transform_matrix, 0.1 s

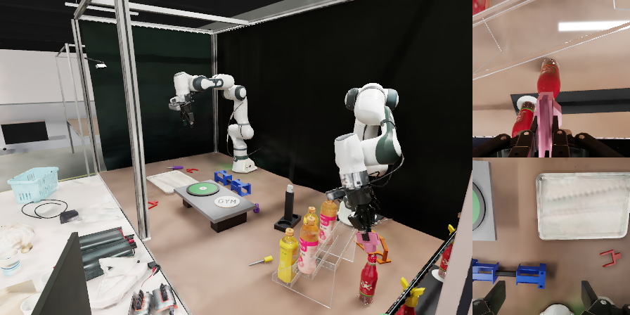R 502 -445 448, -15 -4 -99, 4 -100 3, 87. L 458 833 244, 2 38 -93, -100 0 -2, 17. Camera 1284 1222 755, -56 -78 -28, -82 58 0
right matrix: 0.987 0.044 -0.152 0.502 0.039 -0.998 -0.039 -0.445 -0.153 0.032 -0.988 0.448; gripper: 0.087
left matrix: 0.009 -1.000 0.017 0.458 -0.926 -0.002 0.378 0.833 -0.378 -0.019 -0.926 0.244; gripper: 0.017

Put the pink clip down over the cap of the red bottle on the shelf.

left matrix: 0.002 -1.000 0.016 0.465 -0.927 0.004 0.375 0.833 -0.375 -0.016 -0.927 0.244; gripper: 0.000
